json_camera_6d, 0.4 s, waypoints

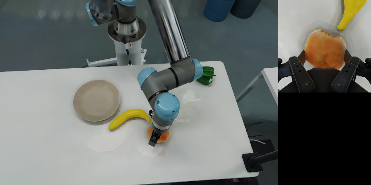R 84 179 862, -2 47 88, 46 -78 43, 81. Camera 854, 1 -48 -88
{"arm": {"position": [0.084, 0.179, 0.862], "rotation": [-0.890, -0.411, 0.197, 0.455, -0.780, 0.429], "gripper": 0.081}}

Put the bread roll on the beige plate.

{"arm": {"position": [0.072, 0.150, 0.820], "rotation": [-0.889, -0.412, 0.201, 0.458, -0.778, 0.431], "gripper": 0.081}}
